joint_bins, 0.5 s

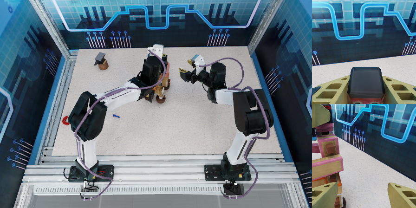R joints 8 105 52 45 -36 -11, 472 -136 184, 70 70 -11, 71 -70 9, 60. L joints -41 111 80 19 -28 -7, 488 -8 245, 96 -20 -19, -20 -98 3, 32. Camera -165 -2 933, 49 1 -87, -1 -100 -2

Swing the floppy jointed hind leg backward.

128 128 128 128 128 128 163 127 132 126 118 130 127 47
